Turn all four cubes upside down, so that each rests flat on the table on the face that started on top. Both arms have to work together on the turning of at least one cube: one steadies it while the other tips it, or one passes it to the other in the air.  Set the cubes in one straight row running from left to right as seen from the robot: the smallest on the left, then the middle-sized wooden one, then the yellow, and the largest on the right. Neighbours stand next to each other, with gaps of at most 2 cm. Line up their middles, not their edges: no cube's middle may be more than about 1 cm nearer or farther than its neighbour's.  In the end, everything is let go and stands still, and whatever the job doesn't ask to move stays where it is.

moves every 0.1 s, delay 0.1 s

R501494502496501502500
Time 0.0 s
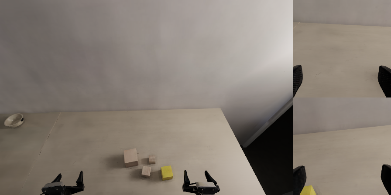C544 R565690310498525597600509500100 L410694309489531594599500512100

R502489504492502504500
R504480510487505506500
R506475516484507508500
R506475524482508509500
R505477529481509509500
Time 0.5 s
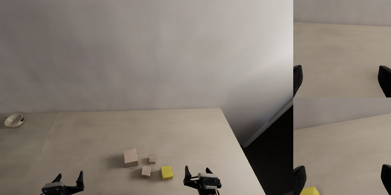C544 R566684313500540592599515493100 L410694309489531594599500512100

R498482533481507508500
R492486534482504506500
R485491533484501504500
R479495532486498502500
R472499528487495502500
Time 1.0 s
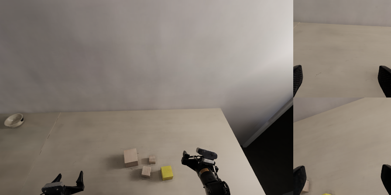C544 R563678327500562579596523482100 L410694309489531594599500512100

R469500525489494500500
R466502521490493499500
R464503519491494499500
R463504516492494498500
R463506515493494498500
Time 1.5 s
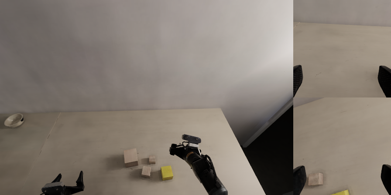C544 R549679336492574567597522488100 L410694309489531594599500512100

R463506513493494498500
R463507512494494497500
R462508509494494496500
R462508507494494496500
R462509506495494496500
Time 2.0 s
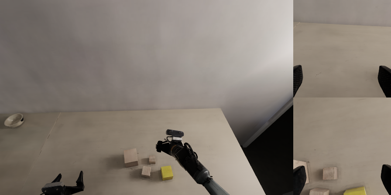C544 R532683341488581558598519495100 L410694309489531594599500512100

R462510504495495496500
R462511502496495496500
R463512501496495496500
R464512499496495495500
R464513498497495495500
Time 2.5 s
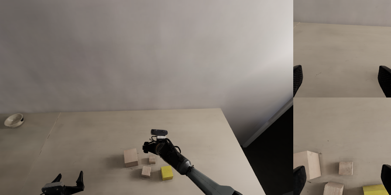C544 R516688342486586550599515502100 L410694309489531594599500512100

R464514496497496495500
R464514495497496495500
R465514493498496495500
R465515492498496495500
R466516490499496495500
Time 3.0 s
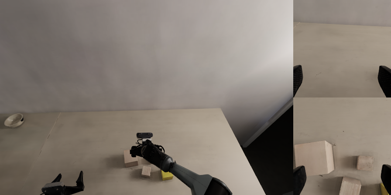C544 R500695339488589544599510508100 L410694309489531594599500512100

R469515490499496495500
R479510493500497496500
R483508495500498496500
R485507495500498496500
R487507495500498496500
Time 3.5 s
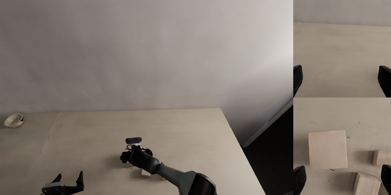C544 R488701335490590541599505513100 L410694309489531594599500512100

R488506495501498497500
R493503498
R495502499
R495501500
R494502499501499498500
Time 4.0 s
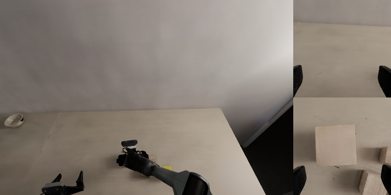C544 R484704333491591541599503515100 L410694309489531594599500512100

R493502498
R494502498
R495502499501499498500
R497501500
hold
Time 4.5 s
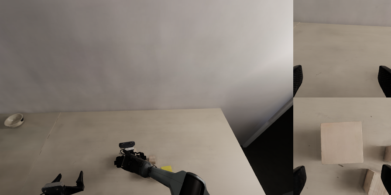C544 R481705331491591540599503516100 L410694309489531594599500512100

R500499502
R501498503
R501498503
R501498502
hold
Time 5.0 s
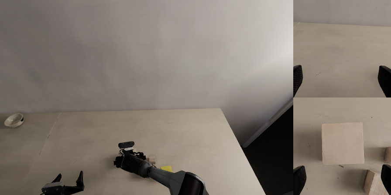C544 R481705332492591541599502516100 L410694309489531594599500512100

hold
hold
hold
R499506503
R498512507500499500500
R497522513
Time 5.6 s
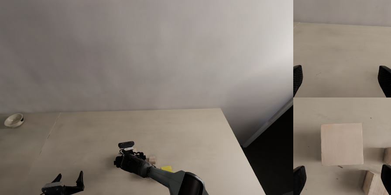C544 R481706332493591541599501516100 L410694309489531594599500512100

R495527517500498500500
R496532520
R497531519
R497522514
R498519512
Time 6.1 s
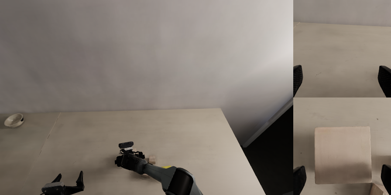C544 R480717337494591540598499518100 L410694309489531594599500512100

R498517510
R499517510
R499514509
R500510507
R500508507
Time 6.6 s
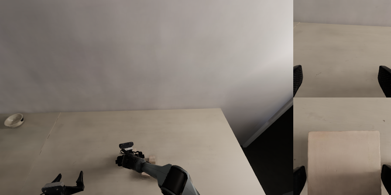C544 R479724340493591541598499518100 L410694309489531594599500512100

R499507507
R499508507
R499507507
R499507507
R499503506
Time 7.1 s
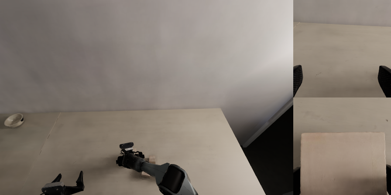C544 R479728342494591540598499518100 L410694309489531594599500512100

R499501505
R499499504
R499499504
R499499504
R499499504
R499499503
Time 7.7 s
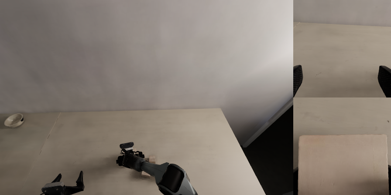C544 R479728342493591541598499518100 L410694309489531594599500512100

hold
hold
hold
hold
R500500500500499500460
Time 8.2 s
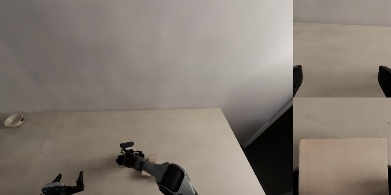C544 R479728343492591541598500518100 L410694309489531594599500512100

R500500500500499500460
R500500500500500500460
R500501499500500500460
R500501499500500500460
R500500500500500500460
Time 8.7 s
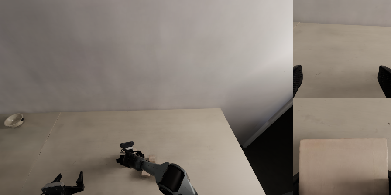C544 R479728343492591541598500518079 L410694309489531594599500512100

R501489500 L502497501498500498500
R501477499 L504495502496501495500
R503467503496504503490 L507490505493501491500
R503457509493509507490 L510485507491501489500
R503459513491513512490 L513483510490502486500
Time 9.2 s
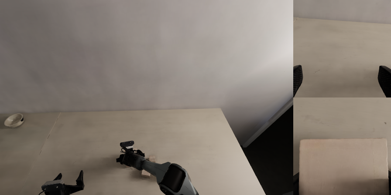C544 R480725343493592538599501516079 L410693310490537592599496512100

R502466514489515514490 L516483512489503485500
R501473514488515515490 L518483515489503484500
R500476513487514516490 L519483517489503484500
R499479514487514516490 L520484519489504483500
R499482513487514516490 L521484521489504483500
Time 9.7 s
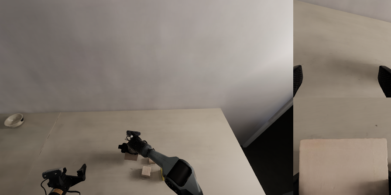C544 R481715350483595526598520492079 L416686315502552586597479511100

R499484513487514515490 L522485522490505484500
R499485513487514515490 L522485523491505485500
R499485513487514515490 L521487524491505486500
R498484513487514516490 L521487525491505487500
R498483513487515516490 L521488525492505487500
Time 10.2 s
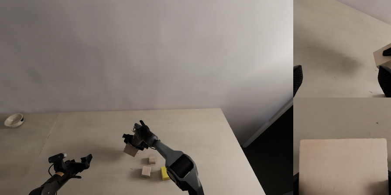C544 R483712356469594514588534466079 L424680324518562577591460511100

R498482513487515516490 L522489525493505487500
R498482512486515516490 L523490525493506487500
R498482512486515516490 L524490525494506487500
R498482512486516516490 L524491525494506487500
R497481513486516516490 L525492525494506487500
